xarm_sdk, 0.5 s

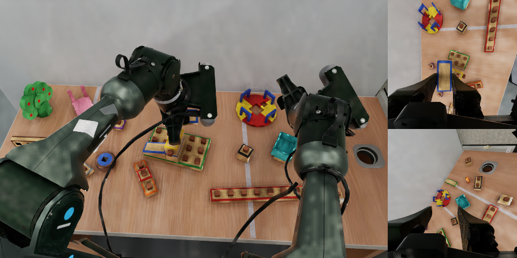R 297 -224 208, 64 -14 -76, -69 -53 -49, 53. L 308 22 176, 33 -13 -94, -94 -9 -32, 30. Camera -112 -31 712, 58 3 -81, 6 -100 0
right.set_servo_cartesian([297.2, -223.8, 207.6, -147.0, -25.7, -68.2])
right.set_gripper_position(452)
left.set_servo_cartesian([308.2, 21.6, 176.0, -161.2, -8.9, -87.3])
left.set_gripper_position(260)

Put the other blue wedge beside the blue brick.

right.set_servo_cartesian([285.6, -243.4, 201.9, -149.3, -26.8, -70.8])
right.set_gripper_position(459)
left.set_servo_cartesian([292.9, -10.4, 140.9, -168.3, -3.4, -100.9])
left.set_gripper_position(4)
